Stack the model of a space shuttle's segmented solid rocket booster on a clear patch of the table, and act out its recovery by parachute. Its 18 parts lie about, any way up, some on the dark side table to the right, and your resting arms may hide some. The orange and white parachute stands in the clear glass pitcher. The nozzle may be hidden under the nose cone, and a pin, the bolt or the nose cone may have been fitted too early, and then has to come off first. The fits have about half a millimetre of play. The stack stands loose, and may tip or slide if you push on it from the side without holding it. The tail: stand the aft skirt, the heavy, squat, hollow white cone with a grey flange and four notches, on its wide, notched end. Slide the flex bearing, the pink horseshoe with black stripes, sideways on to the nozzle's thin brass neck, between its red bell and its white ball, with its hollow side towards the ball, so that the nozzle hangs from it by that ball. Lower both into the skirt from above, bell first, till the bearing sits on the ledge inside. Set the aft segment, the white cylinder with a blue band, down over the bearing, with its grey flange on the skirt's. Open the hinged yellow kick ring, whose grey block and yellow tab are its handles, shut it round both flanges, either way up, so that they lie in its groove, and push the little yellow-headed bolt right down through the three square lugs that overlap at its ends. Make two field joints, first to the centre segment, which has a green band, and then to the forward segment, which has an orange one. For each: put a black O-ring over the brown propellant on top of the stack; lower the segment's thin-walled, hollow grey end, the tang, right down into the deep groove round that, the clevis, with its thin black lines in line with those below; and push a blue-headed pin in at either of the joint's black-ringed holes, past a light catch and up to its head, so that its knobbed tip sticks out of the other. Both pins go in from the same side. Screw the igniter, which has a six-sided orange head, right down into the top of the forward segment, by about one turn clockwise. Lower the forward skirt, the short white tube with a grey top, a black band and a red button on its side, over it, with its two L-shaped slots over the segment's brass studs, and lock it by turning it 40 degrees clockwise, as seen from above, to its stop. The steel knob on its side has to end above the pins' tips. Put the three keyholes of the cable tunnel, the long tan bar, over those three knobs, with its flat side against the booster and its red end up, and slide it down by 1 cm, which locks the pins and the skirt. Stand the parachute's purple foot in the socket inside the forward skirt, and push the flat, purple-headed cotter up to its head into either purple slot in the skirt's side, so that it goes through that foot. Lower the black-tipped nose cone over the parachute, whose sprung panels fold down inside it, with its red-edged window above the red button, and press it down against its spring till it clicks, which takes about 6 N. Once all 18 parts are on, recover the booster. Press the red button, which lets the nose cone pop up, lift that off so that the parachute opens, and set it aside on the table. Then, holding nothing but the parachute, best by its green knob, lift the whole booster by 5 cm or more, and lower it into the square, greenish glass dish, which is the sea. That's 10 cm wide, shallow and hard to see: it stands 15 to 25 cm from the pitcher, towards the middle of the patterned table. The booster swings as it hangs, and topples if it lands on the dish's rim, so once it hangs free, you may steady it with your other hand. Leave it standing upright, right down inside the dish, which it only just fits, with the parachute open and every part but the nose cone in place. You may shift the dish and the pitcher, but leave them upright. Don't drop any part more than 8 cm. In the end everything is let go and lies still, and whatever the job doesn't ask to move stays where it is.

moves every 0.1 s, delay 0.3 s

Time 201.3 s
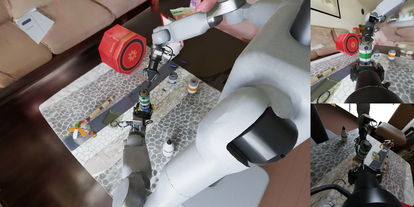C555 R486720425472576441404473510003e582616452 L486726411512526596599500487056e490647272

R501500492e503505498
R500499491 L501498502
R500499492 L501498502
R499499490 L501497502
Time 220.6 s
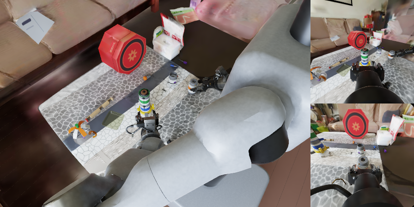C555 R555738451436563544557500582056e646615444 L488704383489548587599500512056e466605260

R500500501500500500460
hold
hold
hold
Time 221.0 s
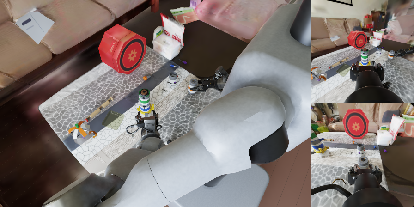C555 R554738451436563544557501582056e647613445 L488704383489548587599500512056e466605260

hold
R500485501
R500471501
R487456494500494501490
R474450485500489501490
R465445481500485502490
R461444477500483502490
R459448477500481501490
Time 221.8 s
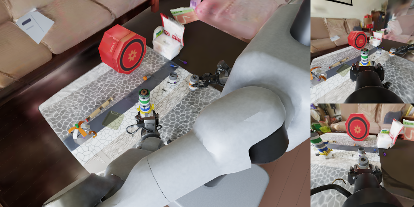C555 R552725450434564539551499586056e650604446 L488704383489548587599500512056e466605260

R455452474500480502490
R451457474500478502490
R449461471500476501490
R447462473501476502490
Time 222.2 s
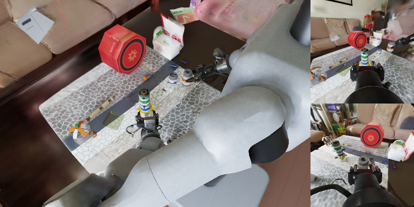C555 R537706440426564520526500597056e652594448 L488704383489548587599500512056e466605260

R446463472500475503490
R447465473500475502490
R448466477501476501490
R446473474501476502490
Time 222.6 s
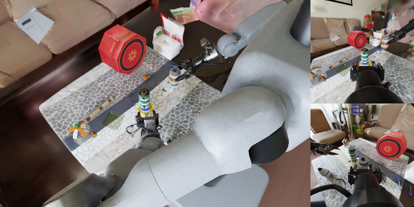C555 R515691425424564487484502599056e645596451 L488704383489548587599500512056e466605260

R446481475501476502490
R453497478501478501490e441519514
R458507484501482501490e442515510
R472513489501487500490
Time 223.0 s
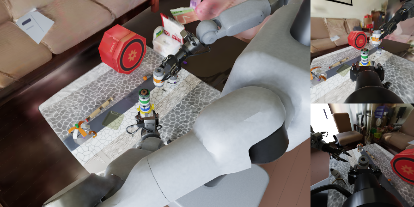C555 R497683413432564463453502588056e632603455 L488704383489548587599500512056e466605260

R479509494500491500490
R490504499500496500490
R495500501
hold
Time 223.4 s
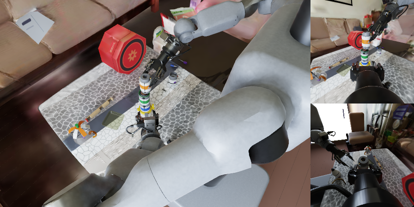C555 R485686407442563449436502576056e614609458 L489704383489548587599500512056e466605260

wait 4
R500501500
R501502499
R502503500
R502504500
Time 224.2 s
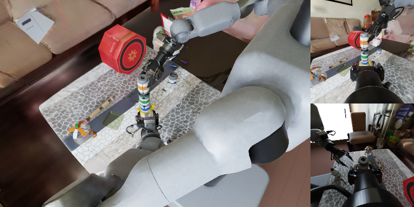C555 R484686407441563449435501576056e612609458 L489704383489548587599500512056e466605260

R502505499
R501506499
R501508499
R500509499
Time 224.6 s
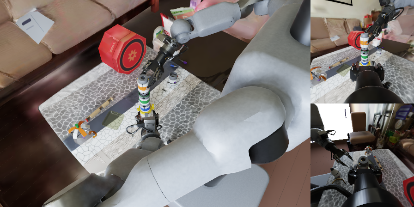C555 R484687408441563449435501576056e612610457 L489704383489548587599500512056e466605260

R500509499
R499509499
R500507499
R500507499
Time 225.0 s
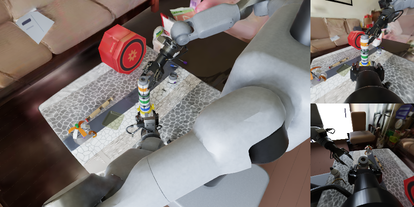C555 R484689408441563449435501576056e612611457 L489704383489548587599500512056e466605260

R500508499
R500507499
R500507499
R500508499
